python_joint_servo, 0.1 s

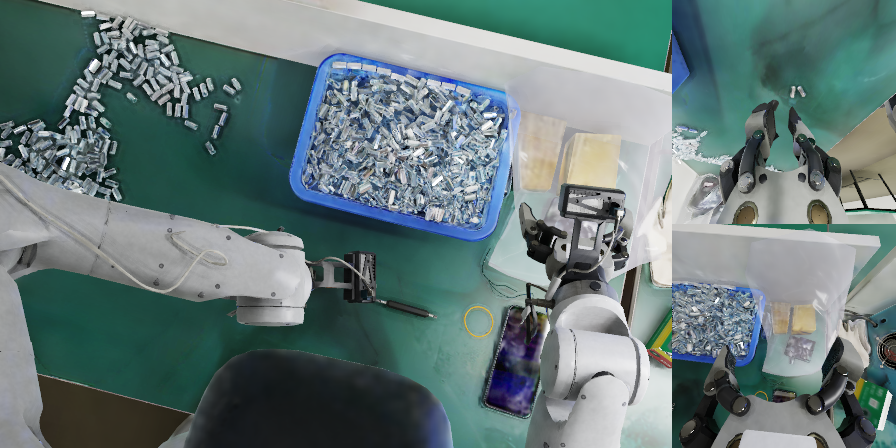R joints -88 -80 93 -127 -77 -3 63, 464 -247 213, 83 11 -54, 13 -99 0, 121. L joints 5 -59 21 -112 22 11 -65, 287 83 74, 7 -4 -100, -97 -24 -5, 13. Camera 183 -5 1266, 18 4 -98, 24 -97 0
right.servo_j([-1.535, -1.398, 1.631, -2.216, -1.348, -0.058, 1.100])
right.gripper.move(0.121)
left.servo_j([0.089, -1.022, 0.361, -1.963, 0.389, 0.192, -1.132])
left.gripper.move(0.013)

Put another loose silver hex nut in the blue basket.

left.servo_j([0.109, -1.027, 0.380, -1.954, 0.402, 0.189, -1.119])
left.gripper.move(0.012)
